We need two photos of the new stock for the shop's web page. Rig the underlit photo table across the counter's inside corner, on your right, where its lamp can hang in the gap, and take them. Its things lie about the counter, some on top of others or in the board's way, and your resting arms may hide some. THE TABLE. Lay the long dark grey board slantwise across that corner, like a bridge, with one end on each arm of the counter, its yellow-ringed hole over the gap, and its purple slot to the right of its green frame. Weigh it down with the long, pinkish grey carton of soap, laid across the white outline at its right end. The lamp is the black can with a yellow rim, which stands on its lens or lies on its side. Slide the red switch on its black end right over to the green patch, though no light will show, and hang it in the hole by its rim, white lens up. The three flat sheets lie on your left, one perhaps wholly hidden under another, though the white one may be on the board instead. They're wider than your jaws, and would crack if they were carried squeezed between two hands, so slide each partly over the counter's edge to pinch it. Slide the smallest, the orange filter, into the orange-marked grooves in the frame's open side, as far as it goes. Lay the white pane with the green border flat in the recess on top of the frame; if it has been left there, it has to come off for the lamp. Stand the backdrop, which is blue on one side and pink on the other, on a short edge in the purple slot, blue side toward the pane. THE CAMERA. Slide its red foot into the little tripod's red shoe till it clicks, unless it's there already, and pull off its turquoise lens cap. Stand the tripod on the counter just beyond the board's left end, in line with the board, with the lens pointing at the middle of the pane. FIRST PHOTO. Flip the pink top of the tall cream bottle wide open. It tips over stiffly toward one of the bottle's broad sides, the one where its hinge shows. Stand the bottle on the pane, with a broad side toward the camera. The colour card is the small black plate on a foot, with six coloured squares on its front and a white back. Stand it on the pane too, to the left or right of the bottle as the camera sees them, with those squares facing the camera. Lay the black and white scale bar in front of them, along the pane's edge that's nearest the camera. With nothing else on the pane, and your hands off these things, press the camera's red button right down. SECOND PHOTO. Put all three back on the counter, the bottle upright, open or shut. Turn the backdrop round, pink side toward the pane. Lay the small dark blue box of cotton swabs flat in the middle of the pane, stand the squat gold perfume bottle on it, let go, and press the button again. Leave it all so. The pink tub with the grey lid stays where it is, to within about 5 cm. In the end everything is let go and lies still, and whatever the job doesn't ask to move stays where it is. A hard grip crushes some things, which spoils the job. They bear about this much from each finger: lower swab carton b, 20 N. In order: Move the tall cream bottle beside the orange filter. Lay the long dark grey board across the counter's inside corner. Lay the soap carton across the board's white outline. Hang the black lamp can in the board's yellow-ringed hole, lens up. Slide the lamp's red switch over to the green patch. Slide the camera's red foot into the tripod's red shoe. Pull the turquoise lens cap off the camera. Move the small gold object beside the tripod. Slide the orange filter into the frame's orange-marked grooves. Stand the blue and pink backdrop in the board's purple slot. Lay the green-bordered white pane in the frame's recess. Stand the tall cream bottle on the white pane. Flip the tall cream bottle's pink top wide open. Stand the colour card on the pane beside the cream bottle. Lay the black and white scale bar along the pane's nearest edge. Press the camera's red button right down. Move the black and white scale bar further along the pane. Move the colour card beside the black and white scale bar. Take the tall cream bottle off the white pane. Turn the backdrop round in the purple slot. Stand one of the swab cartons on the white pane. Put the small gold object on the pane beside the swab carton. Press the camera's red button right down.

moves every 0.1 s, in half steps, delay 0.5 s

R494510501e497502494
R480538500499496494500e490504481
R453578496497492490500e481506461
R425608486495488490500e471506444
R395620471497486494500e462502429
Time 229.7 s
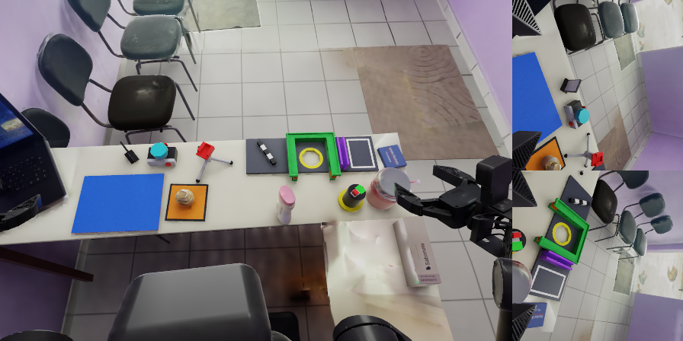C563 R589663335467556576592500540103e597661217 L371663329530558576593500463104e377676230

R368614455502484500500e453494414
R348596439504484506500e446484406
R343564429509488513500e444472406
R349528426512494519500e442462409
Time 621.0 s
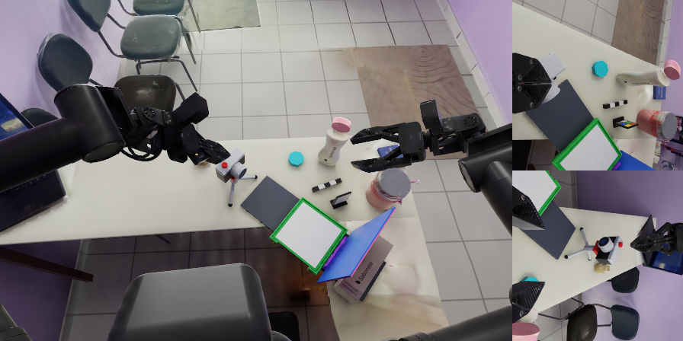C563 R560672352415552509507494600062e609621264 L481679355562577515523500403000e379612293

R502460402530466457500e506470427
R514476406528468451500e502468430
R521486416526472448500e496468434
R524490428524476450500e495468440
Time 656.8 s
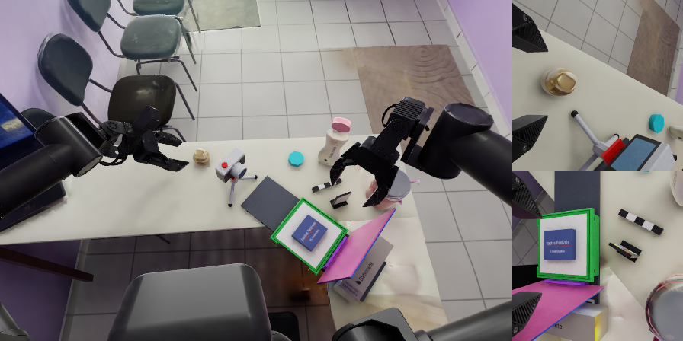C563 R557681327478594474577501436084e604598270 L445712376560576523536500407075e375630289

L514518501
L516522505
L522526504
L520524504
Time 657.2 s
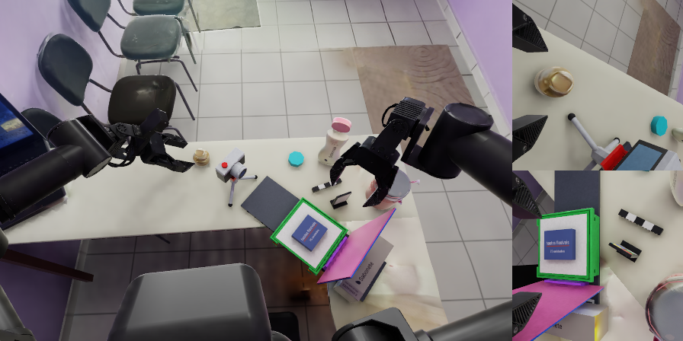C563 R557681327478594474577501436084e604598270 L449717378560576523536500407075e378632291

L516518503
L514516503
L514518505
L516518505
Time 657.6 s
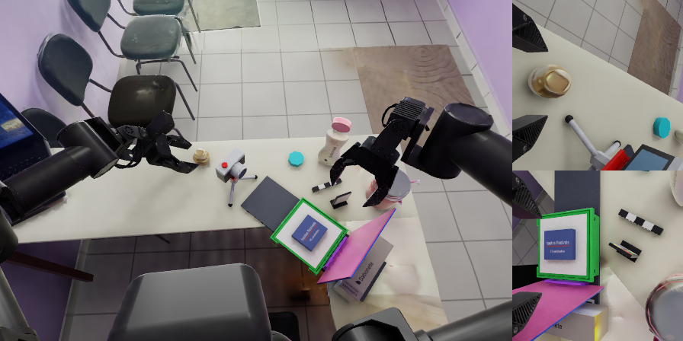C563 R557680327478594474577501436084e604598270 L452721379560577523536500407075e381634293

L514516503
L514514503
L510510501
L508506499500502500460
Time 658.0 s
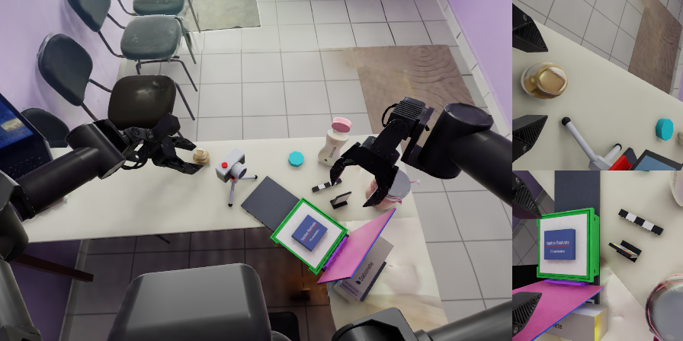C563 R557680327478594474577501436084e604598270 L454724380560577523536500407075e384637294

L504502500500500500460
L504502500500500500460
L504502498498500500460
L502502498498500500460
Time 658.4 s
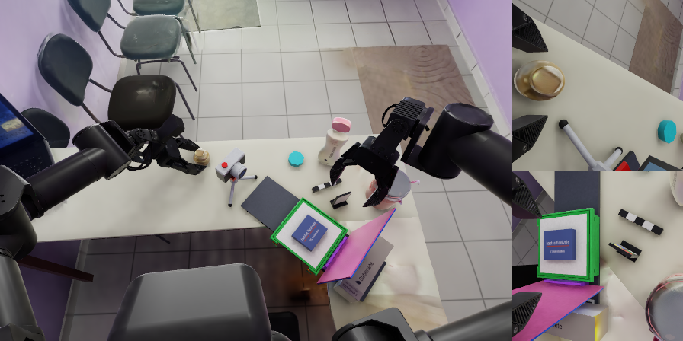C563 R557680327478594474577501436084e604598270 L456727380560577523536500407075e386638296

L502502500500500500460
L500500500500500500460
L500488500
L500476500
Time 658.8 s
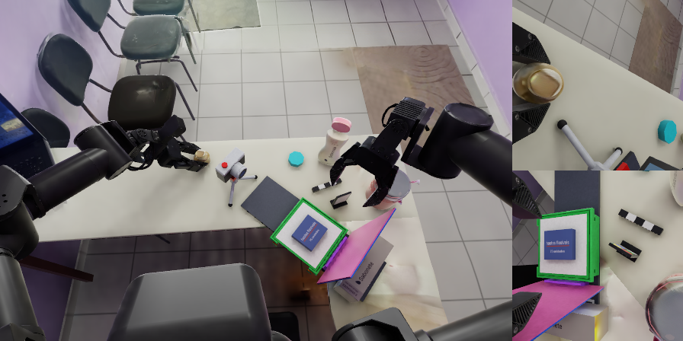C563 R557680327478594474577501436084e604598270 L457727380560577523536500407046e387639296

L500466502
L497462506
L499472506
L499484506
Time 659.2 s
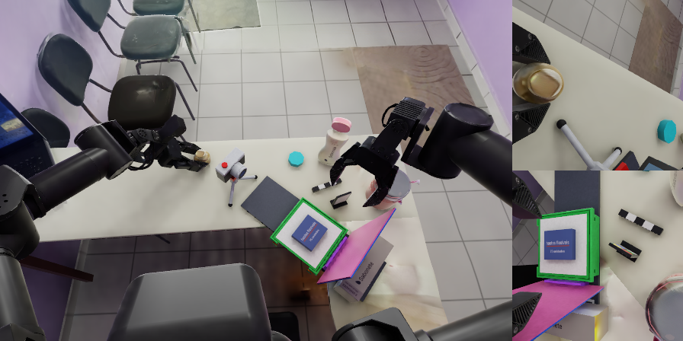C563 R557680327478594474577501436084e604598270 L457727380560577522536500407046e387638296

L498492504
L496494504
L496494504
L498494504
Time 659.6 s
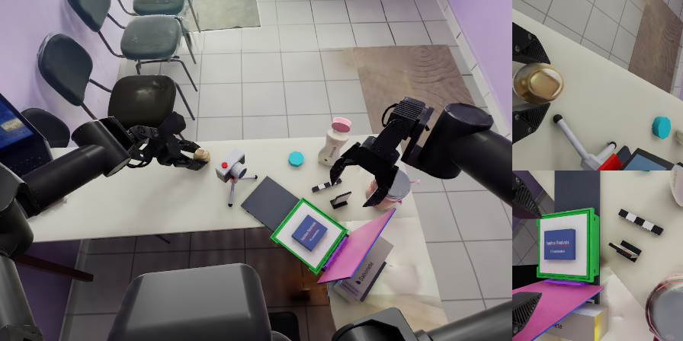C563 R557680327478594474577501436084e604598270 L457723380560577522535499406046e385636296

L500496502
hold
hold
hold
L520444528501494494490e507484507
